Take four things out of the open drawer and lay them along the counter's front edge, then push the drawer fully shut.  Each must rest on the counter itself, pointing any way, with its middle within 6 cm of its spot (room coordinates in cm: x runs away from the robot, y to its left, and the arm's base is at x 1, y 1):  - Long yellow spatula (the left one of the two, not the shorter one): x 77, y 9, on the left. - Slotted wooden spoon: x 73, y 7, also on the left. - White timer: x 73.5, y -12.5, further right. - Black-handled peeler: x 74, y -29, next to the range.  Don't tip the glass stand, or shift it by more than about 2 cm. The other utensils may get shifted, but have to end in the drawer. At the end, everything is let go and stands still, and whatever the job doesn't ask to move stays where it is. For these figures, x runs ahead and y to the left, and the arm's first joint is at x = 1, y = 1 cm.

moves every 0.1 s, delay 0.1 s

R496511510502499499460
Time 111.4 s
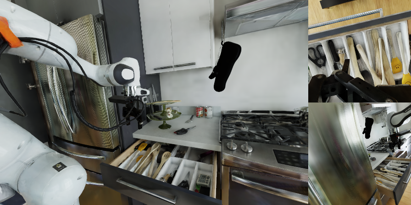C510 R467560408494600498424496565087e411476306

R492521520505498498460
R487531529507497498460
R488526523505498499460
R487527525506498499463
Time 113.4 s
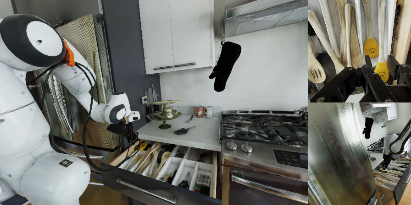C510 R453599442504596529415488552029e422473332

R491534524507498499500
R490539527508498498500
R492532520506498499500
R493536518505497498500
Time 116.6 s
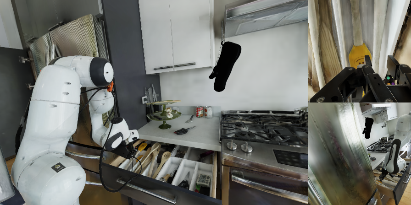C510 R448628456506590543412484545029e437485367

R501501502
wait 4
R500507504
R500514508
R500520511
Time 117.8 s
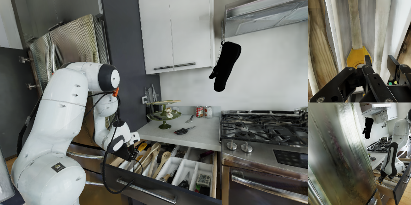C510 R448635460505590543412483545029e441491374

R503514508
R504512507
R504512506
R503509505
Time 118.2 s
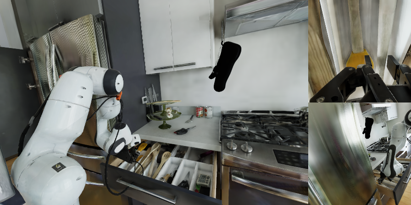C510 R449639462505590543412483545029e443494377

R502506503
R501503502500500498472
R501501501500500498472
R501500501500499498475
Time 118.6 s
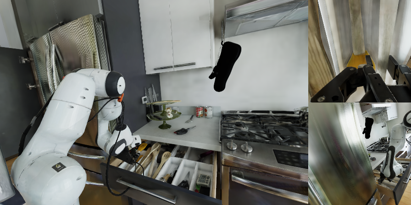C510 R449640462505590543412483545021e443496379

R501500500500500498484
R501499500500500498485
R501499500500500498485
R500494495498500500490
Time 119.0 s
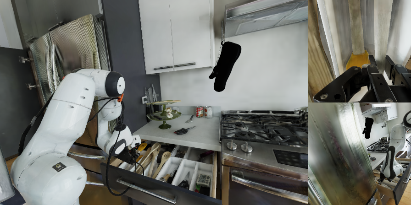C510 R449640463506590544412484545016e443496379

R498489490495501501490
R496483485493501502490
R495477480492502504490
R495478483494502503490
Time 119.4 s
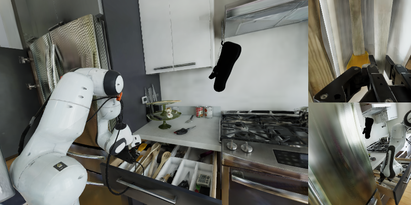C510 R449640462504591541412484545016e441495378

R496482485496502502490
R497487486497502501490
R497492486497502501490
R498494488497502500490
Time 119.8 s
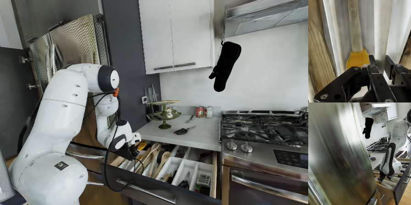C510 R448636461503592539412484545016e439491375

R498494489497502500490
R497493490498502500490
R496492491498502501490
R497491491498503501490
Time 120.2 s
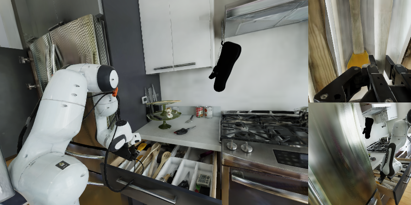C510 R448637460503592538412485545016e438491375

R498491491498503501490
R498491491498503501490
R497492491498502501490
R497492491498502501490
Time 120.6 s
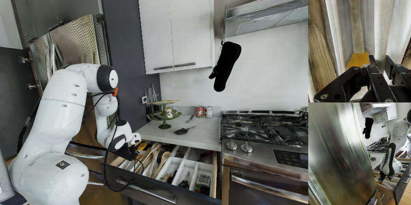C510 R448637460503593538412485546016e437490374

R497492491498502501490
R497492491498502501490
R495482484493505504490
R492472477488508508490
R489460474486510510490
R485451474486511511490
R486447472489511509490
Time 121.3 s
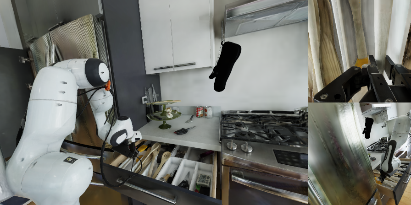C510 R447631455498597525417485553016e430485367

R490447468492511506490
R495441467495513503490
R498435468498515502490
R502429475500518500490
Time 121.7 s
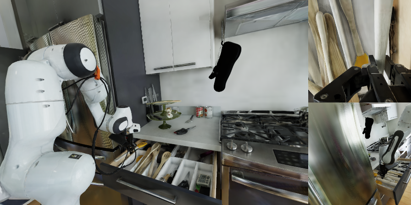C510 R446617450496598519423485562016e427478354

R506425480502520499490
R512440496504523499490
R518458510505525499490
R514479511503519500490
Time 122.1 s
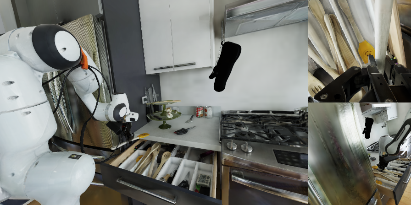C510 R450595449502597524438482576016e426473337

R515495521502518500490
R516502532502519500490
R517505535502518500490
R519507542503519500490
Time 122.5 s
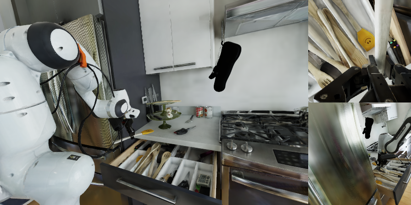C510 R454592454506596527452479585016e426474338

R521509547503521500490
R519508543503519499490
R520508546504519499490
R521507548504520500490
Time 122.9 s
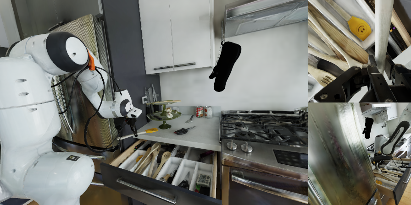C510 R458593464511595528467477591016e428475346

R519506544504518500490
R521506546504519500490
R523506548505520500490
R521506544504519500490
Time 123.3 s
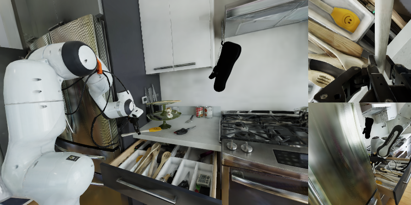C510 R464595476516594530486472595016e429479357

R522508546504518500490
R521510547503517499490
R519510544503515499490
R515512541501511499490
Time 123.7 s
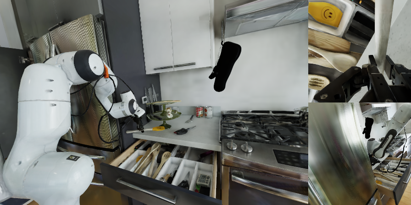C510 R469596486520593531500468595016e431483365

R512513536500508499490
R511513530500505499490
R509511526499504499490
R506508518499503499490
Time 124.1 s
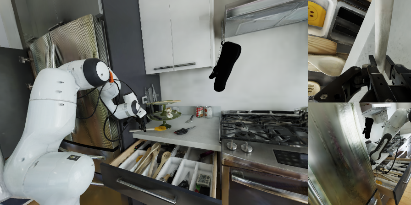C510 R472599495522592531505467594016e432488373

R504507516499503500490
R502506514
R501507513
R501508513
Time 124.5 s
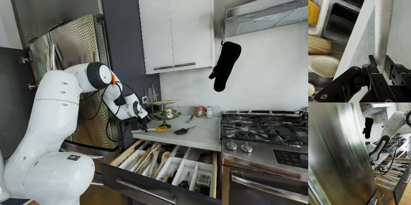C510 R474601498523592531506467594016e432491376

R499507511
R499508511
R499508511
R498507510
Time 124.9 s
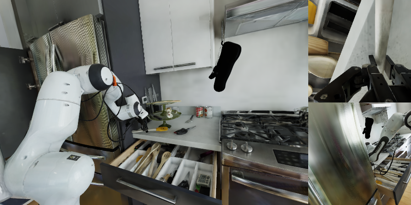C510 R475603499523592531506467594016e432493378

R497505509
R496503508
R496502507
R495501506
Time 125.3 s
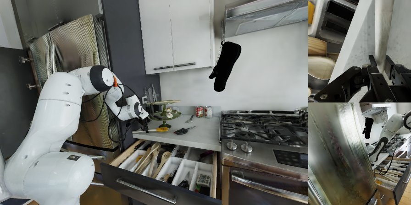C510 R476604500523592530506468594016e433494379

R495501505
R495501505
R494501504
R494501504
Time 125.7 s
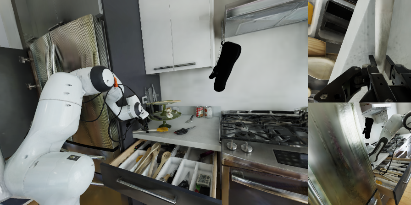C510 R476604501523593530507468594016e433494380

R494500504
R494500504
R494500504
R494500504
R494500504
R495501504500501500514
R495501505500500500513
R495501505500500500513
R495501504500500500505
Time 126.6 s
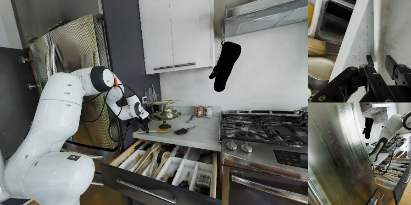C510 R476604501523593529508468594026e433494380

R492494502
R490487499
R489480488499495501500
R488472476498490501500
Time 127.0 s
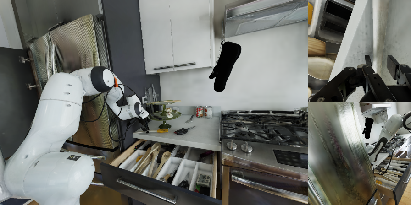C510 R476604501523593529508468595028e433494380

R491471463496482501540
R495473449495477502540
R499481451495481502540
R514491447494481501532
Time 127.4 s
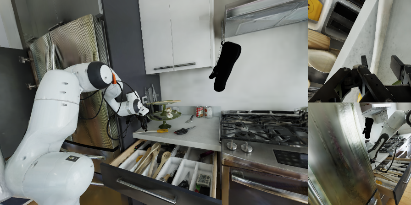C510 R474596496517594529493471596049e434489374

R523500446494479500524
R522504453495482500514
R526506453495481500506
R528506453494479501500
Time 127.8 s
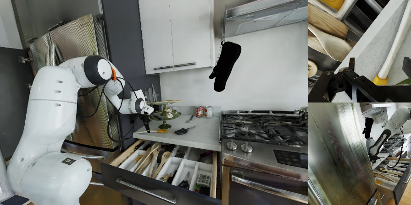C510 R479597487512595527479475595072e436486368

R523504458495482501500
R526503457495481500500
R528504455495479500500
R523503459495481500500
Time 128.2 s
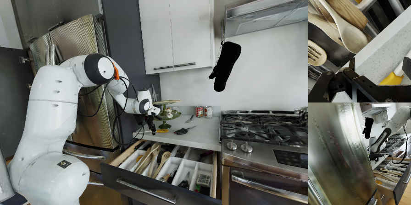C510 R487599479506597524463480591072e440486366

R526505457495480500500
R527506455494479501500
R522505461496482501500
R525509462495480501500
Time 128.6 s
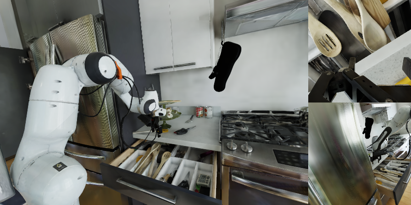C510 R496601469501598519445484582072e443485364

R527513463495477501500
R521511470496482500500
R523520475496481501500
R524528477495479501500
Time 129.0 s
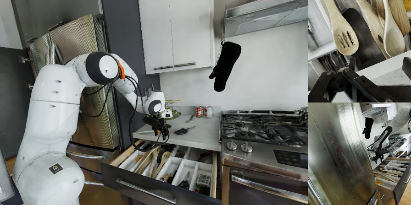C510 R502604461497599514431488571072e447486364

R524537481494477501500
R524540484495478501500
R522537487495481500500
R518527489496485500500
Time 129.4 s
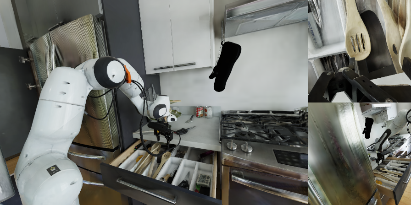C510 R506613458493599509420489559072e451490367

R514521491497489499500
R512517492498492499500
R511515491498493499500
R511513490498494499500
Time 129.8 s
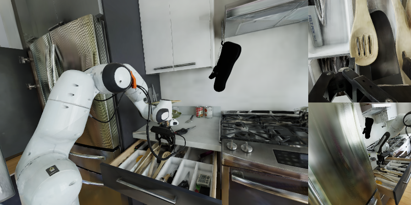C510 R507621458491599506415489551072e455494370

R512512490499495498500
R512511490499495498500
R511511490499495498500
R512511490499496498500
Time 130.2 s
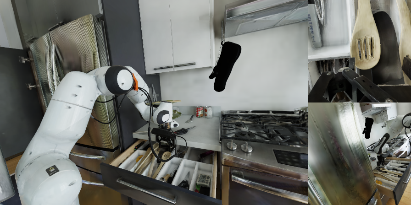C510 R507624458491599505414490550072e456496372

R512509491500496498500
R512507491500496498500
R512504491500497498500
R512502492500497497500
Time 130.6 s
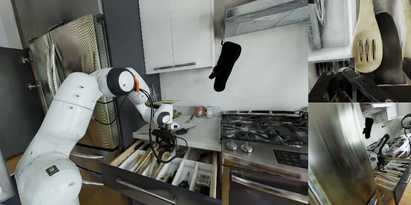C510 R507626457490599504413489548072e457497373

R511501492500497497500
R511501491500497497500
R511501491500497498500
R511502491500498498500
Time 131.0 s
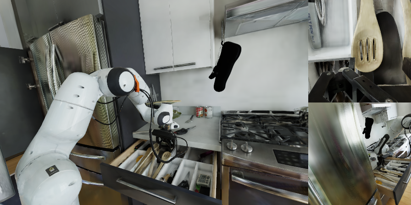C510 R508626458490599504413490548072e457497373

R511502491500498498500
R510502491500498498500
R510502490500498498500
R510501491500498498500
R510501491500498498500
R510501491500498498500
R512505489500498498500
R514508488500498498500
R513508489501498498500
R510510492501498498500
R508510494501498498500
